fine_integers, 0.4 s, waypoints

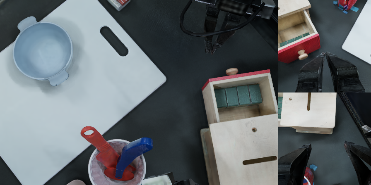R 278 33 170, 22 56 -80, 90 -43 -5, 61. L 89 239 111, 43 -64 -63, -82 -58 2, 0. Camera 165 14 763, -15 11 -98, 64 77 -1
27822,3262,17012,-22649,-14139,-7172,6140,8896,23947,11118,22412,-11451,10439,0

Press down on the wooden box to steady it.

28798,13244,16642,-21825,-14772,-7709,6140,10047,27666,8727,22596,-11129,11141,0
